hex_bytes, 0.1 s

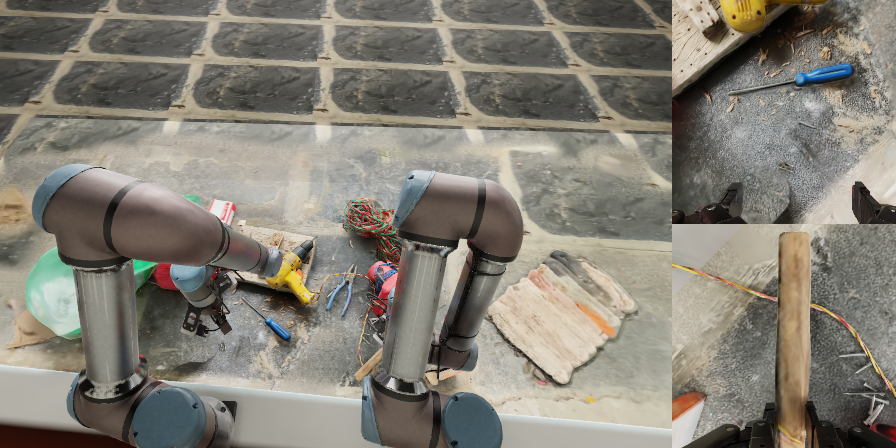R 211 1185 378, 8 100 -3, -66 8 75, 26. L -329 1086 409, 0 100 0, 63 0 -78, 87. Camera 1308, 1 82 57, 100 -2 0

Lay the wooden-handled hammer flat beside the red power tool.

7FB7F67FA7FE7FE808FFE800800800800800800006
